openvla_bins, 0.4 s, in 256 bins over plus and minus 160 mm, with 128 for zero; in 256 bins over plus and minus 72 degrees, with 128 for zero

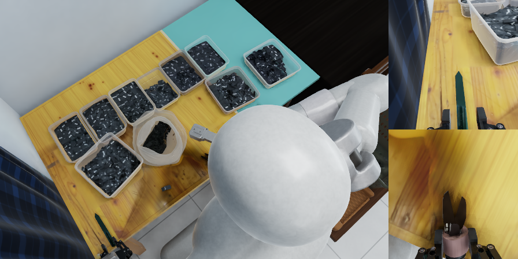R 75 106 1168, -28 26 92, 42 -83 36, 27. L -251 347 1011, -53 -52 67, 81 -54 23, 29. Camera 1137, 0 -40 -92

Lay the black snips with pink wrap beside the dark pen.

93 130 84 129 118 111 0 128 128 128 128 128 128 108
